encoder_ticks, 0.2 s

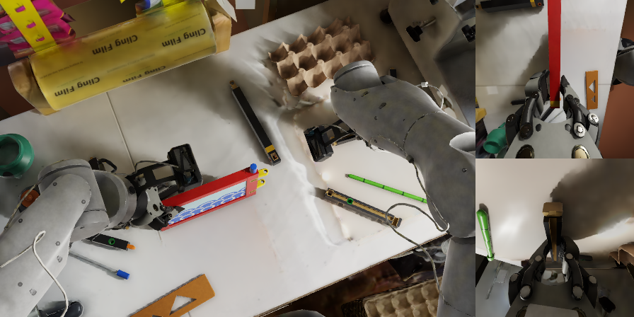R joints 49 -73 -89 -83 -9 -46 22, 459 -403 13, -2 -26 -97, 100 -9 0, 19. L joints 142 59 -151 -90 -13 -40 -41, 435 27 151, 0 -50 -86, -100 1 -1, 19. Camera 200 2 1063, 28 -12 -95, -39 -92 0
2601,1220,1038,1108,1942,1530,2301,19,3665,2720,334,1024,1899,1593,1581,19

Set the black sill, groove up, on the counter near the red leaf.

2601,1219,1037,1108,1943,1530,2302,4,3665,2720,334,1024,1899,1593,1581,34
